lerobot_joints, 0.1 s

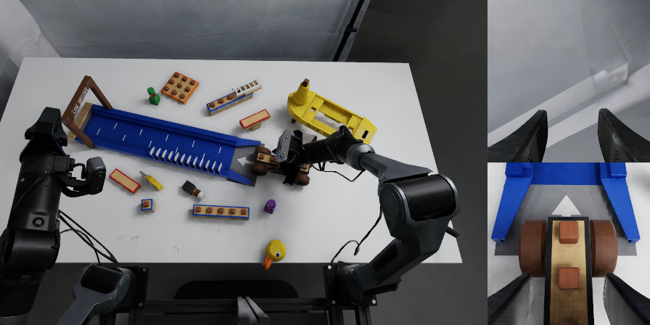R joints 27 108 -52 62 38 -115, 329 -111 54, 16 61 -78, 97 -25 1, 53. L joints -20 40 -51 49 35 72, 255 320 398, 98 16 -13, -19 45 -87, 38. Camera -6 2 851, 38 -2 -92, -1 -100 2
{"right_j1.pos": 27.3, "right_j2.pos": 108.2, "right_j3.pos": -51.9, "right_j4.pos": 61.6, "right_j5.pos": 38.2, "right_j6.pos": -115.3, "right_grip.pos": 53, "left_j1.pos": -19.8, "left_j2.pos": 39.8, "left_j3.pos": -50.9, "left_j4.pos": 48.5, "left_j5.pos": 34.7, "left_j6.pos": 71.6, "left_grip.pos": 38}

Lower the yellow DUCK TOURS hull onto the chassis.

{"right_j1.pos": 27.3, "right_j2.pos": 108.2, "right_j3.pos": -51.9, "right_j4.pos": 61.6, "right_j5.pos": 38.2, "right_j6.pos": -115.3, "right_grip.pos": 53, "left_j1.pos": -18.3, "left_j2.pos": 39.8, "left_j3.pos": -50.0, "left_j4.pos": 48.1, "left_j5.pos": 34.0, "left_j6.pos": 72.2, "left_grip.pos": 37}
